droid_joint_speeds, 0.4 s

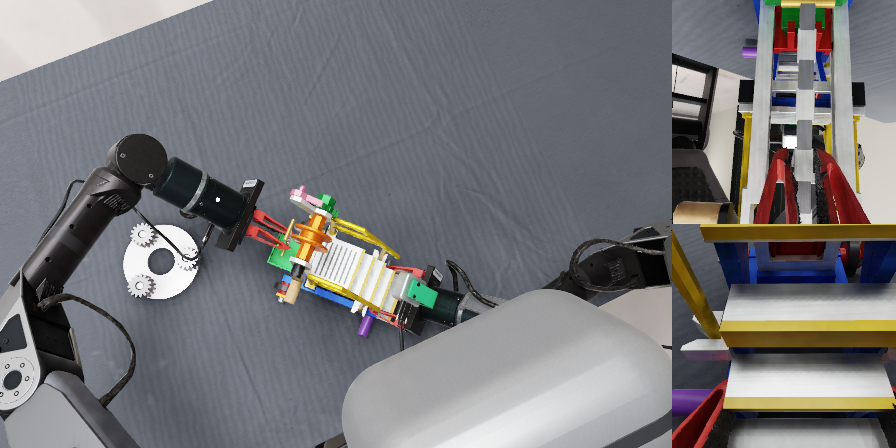R joints -23 138 -39 -115 -64 61, 261 -50 47, 64 58 -51, 67 -74 0, 71. L joints -30 156 -105 -44 81 -87, 393 71 182, -60 -54 -59, 67 -74 0, 9. Camera 217 68 923, 21 -10 -97, -44 -90 0

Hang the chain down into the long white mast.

[0.00, 0.00, 0.00, 0.00, 0.00, 0.00, 0.66, 0.02, 0.00, 0.02, 0.02, -0.02, -0.01, 1.00]
